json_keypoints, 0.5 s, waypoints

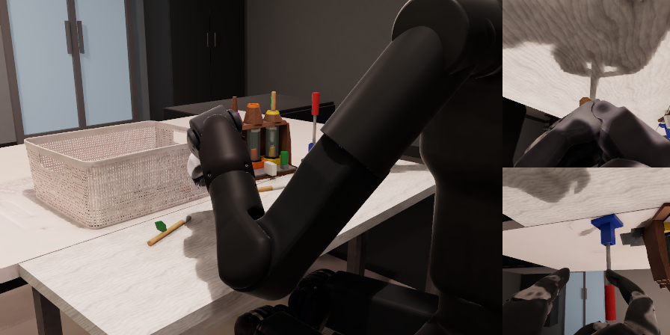R 419 -281 123, 74 -20 -65, 26 97 0, 35, tips 7 92 171, 8 148 180, -12 101 122, -23 102 122, -37 101 124. L 396 148 55, -26 -64 -73, 93 -36 -2, 8, tips 29 116 161, 30 150 165, 30 111 106, 50 114 101, 65 118 97. Camera -250 746 357, 69 -67 -28, -70 -72 0
{"right": {"points": [330.5, -257.0, 201.2, 411.8, -307.0, 123.4, 425.9, -254.0, 123.4], "thumb": [6.7, 91.6, 171.0], "index": [7.8, 147.7, 179.7], "middle": [-12.3, 101.4, 122.1], "ring": [-23.1, 101.9, 121.5], "little": [-37.0, 101.4, 123.6]}, "left": {"points": [426.9, 224.1, 142.4, 409.0, 142.8, 54.9, 383.3, 152.7, 55.3], "thumb": [28.7, 115.6, 160.9], "index": [30.4, 150.0, 164.8], "middle": [30.1, 111.2, 106.3], "ring": [49.6, 113.9, 101.0], "little": [65.3, 117.6, 96.8]}}

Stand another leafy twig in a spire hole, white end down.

{"right": {"points": [330.6, -257.0, 201.2, 411.1, -309.7, 123.4, 426.7, -251.3, 123.4], "thumb": [6.7, 91.7, 171.0], "index": [7.9, 146.9, 179.7]}, "left": {"points": [437.4, 159.0, 210.8, 437.9, 104.3, 103.6, 423.4, 117.3, 98.8]}}
